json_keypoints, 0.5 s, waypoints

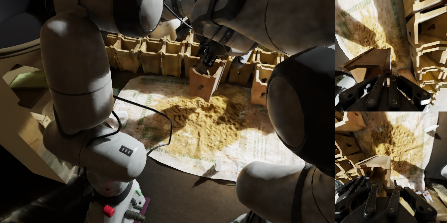R 450 51 277, 12 33 -94, -98 20 -5, 44. L 547 39 223, -13 -32 -94, 98 -21 -6, 11. Camera -206 -27 845, 58 20 -79, 30 -95 -2
{"right": {"points": [435.2, 11.9, 389.1, 480.6, 44.8, 278.4, 418.4, 57.7, 275.0]}, "left": {"points": [562.9, 77.1, 335.9, 562.5, 35.4, 222.3, 531.8, 41.9, 224.4]}}

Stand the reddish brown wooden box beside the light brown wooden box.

{"right": {"points": [437.5, 10.0, 338.6, 483.5, 42.6, 227.9, 420.6, 55.7, 224.3]}, "left": {"points": [562.9, 77.1, 335.9, 557.0, 36.6, 222.7, 537.3, 40.8, 224.0]}}
